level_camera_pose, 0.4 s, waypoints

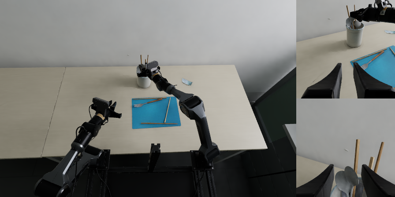R -12 845 751, -52 17 84, 85 14 50, 42. L -175 801 436, 31 42 86, 94 0 -34, 18. Camera 1046, 2 86 51, 100 -2 0
R497711438448517584585514550042 L456700359531542586594500466018

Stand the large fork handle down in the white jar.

R506710421451537579583493555045 L456700359531542586594500466019
